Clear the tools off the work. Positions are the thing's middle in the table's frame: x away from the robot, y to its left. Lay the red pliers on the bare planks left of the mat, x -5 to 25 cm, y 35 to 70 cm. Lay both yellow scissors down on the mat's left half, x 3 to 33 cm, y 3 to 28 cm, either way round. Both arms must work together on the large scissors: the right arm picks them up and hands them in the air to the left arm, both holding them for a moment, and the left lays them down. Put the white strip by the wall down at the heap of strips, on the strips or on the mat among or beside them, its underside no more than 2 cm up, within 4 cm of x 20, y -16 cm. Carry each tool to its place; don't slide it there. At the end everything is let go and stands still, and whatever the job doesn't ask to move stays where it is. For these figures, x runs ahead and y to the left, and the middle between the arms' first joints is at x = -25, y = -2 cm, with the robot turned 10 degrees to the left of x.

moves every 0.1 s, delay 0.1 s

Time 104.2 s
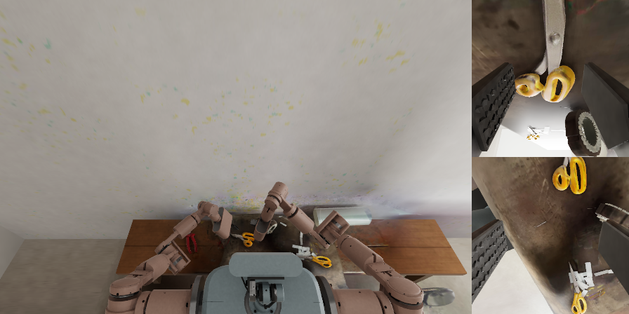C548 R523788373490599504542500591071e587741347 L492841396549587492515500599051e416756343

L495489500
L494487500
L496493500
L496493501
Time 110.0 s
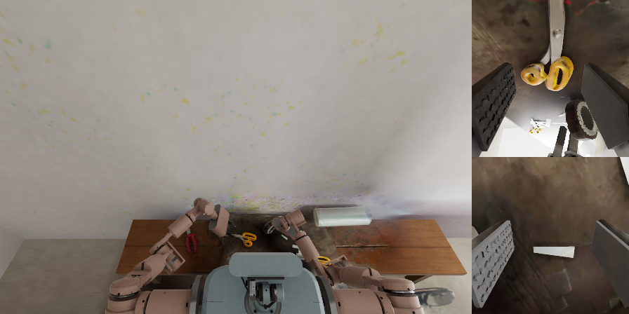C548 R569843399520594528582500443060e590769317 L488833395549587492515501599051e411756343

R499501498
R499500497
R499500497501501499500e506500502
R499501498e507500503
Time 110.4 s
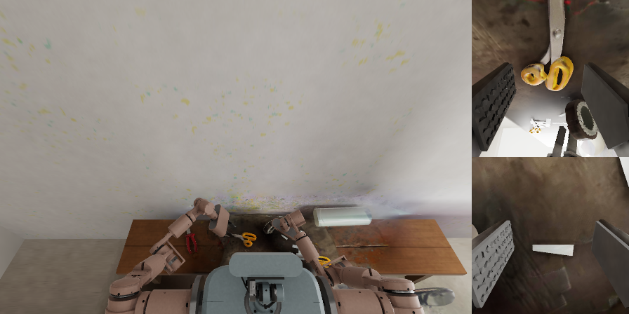C548 R568843398520594528582500442060e590769317 L488833395549587492515501599051e411756343

R499501499
R499500498
R499500498
R499501497
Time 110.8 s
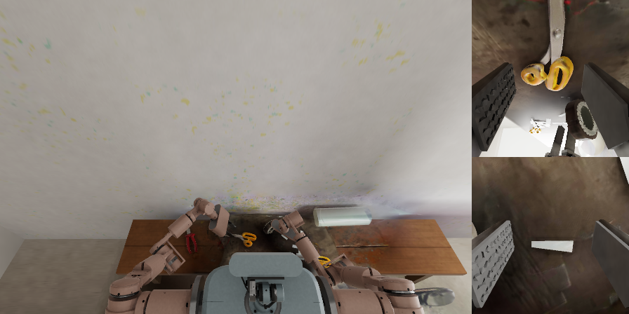C548 R568844398521593529582499442060e591770317 L488833395549587492515501599051e411756343

R499500498
R499500498501500500500e506500501
R499500498e507500502
hold
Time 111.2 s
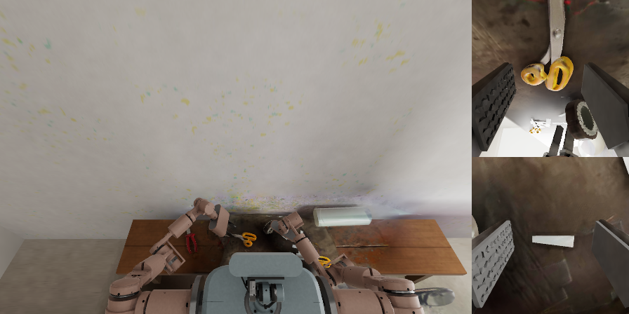C548 R567844396521593529582500442060e592770317 L488833395549587492515501599051e411756343

hold
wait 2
R500503500
R500505500
R501506499500499500500
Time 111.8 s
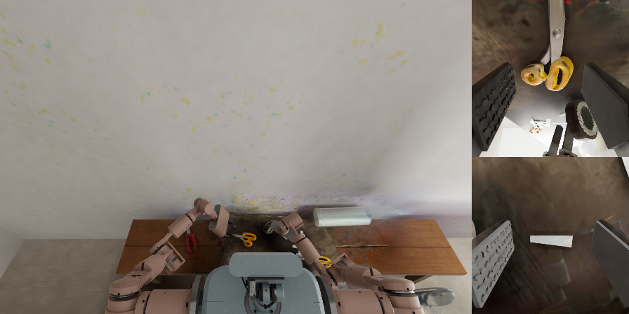C548 R567844396521593529582500442060e593770317 L488833395549587492515501599051e411756343

R501505499
R501505499
R500504499499499499500
R500504499e504499504
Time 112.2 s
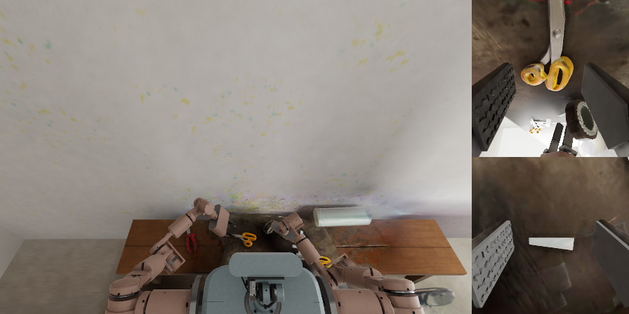C548 R568846396521593530582500443060e594770317 L488833395549587492515501599051e411756343

R500504499e506500503
R500503500
R501503500500499500500
R500502500
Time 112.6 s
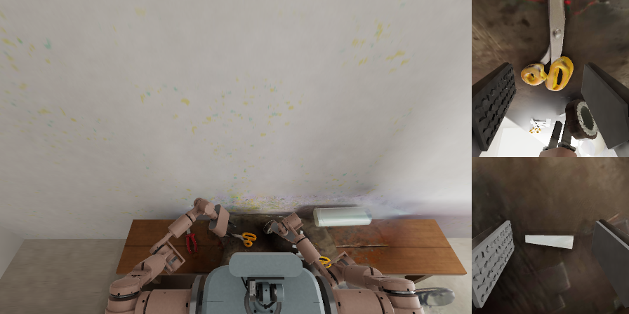C548 R568848396521593529582499443060e594770318 L488833395549587492515501599051e411756343

R500502500
R500503500
R500503500
R500502500
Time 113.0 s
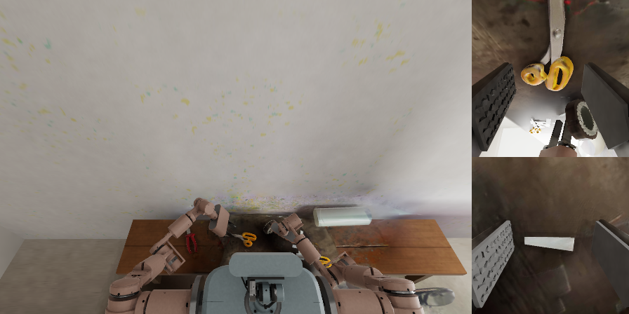C548 R568849396521593529583499444060e595770318 L488833395549587492515501599051e411756343

R500502500
R500503500
R500503500e505500502
R500502500e506500503
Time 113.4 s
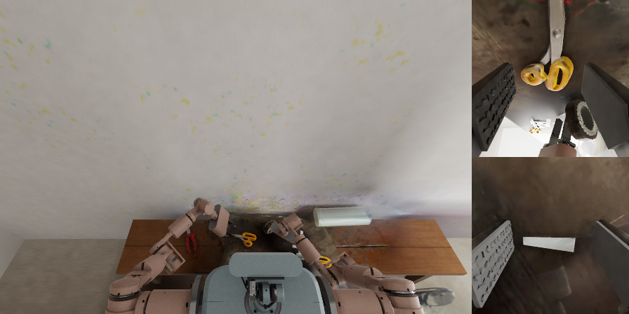C548 R568850396521593529583499444060e595770318 L488833395549587492515501599051e411756343

R501502500
hold
hold
hold
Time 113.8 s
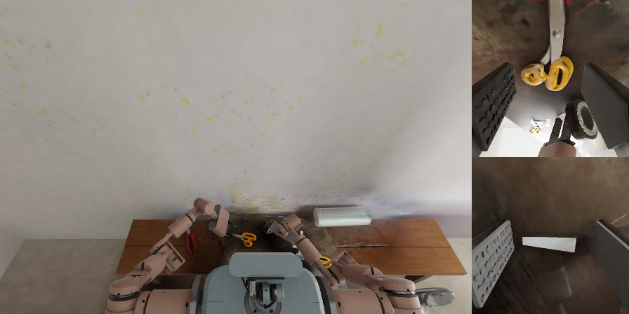C548 R568850396521593529583499444060e596770318 L488833395549587492515501599051e411756343

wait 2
R500501500500500500495
R500502500500500500495
R500502500500500500494
R500502500500500500494
R500502500500500500494
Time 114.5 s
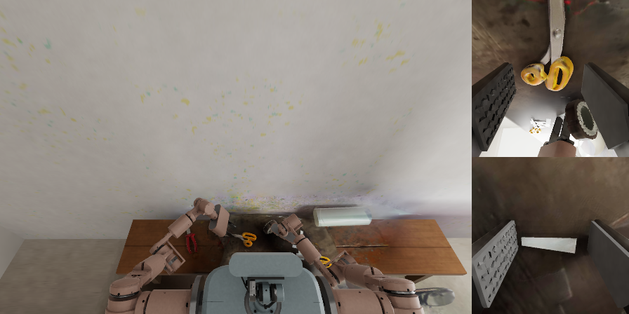C548 R568851396521593529583499444053e596770318 L488833395549587492515501599051e411756343

R500501500500500500494
R500500500500500500494
R500500500500500500494
R500500500500500500494
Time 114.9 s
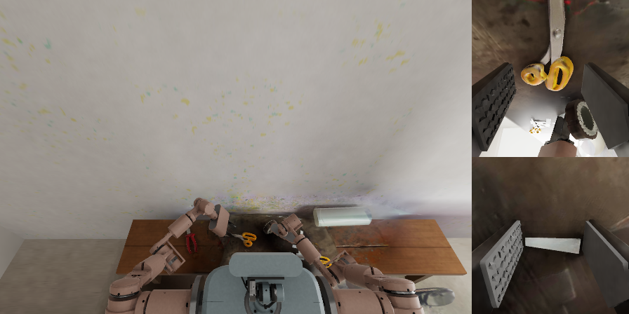C548 R567851396520593530583500444045e596769318 L488833395549587492515501599051e411756343

R500500500500500500494
R500500500500500500494
R500500500500500500494
R500500500500500500494
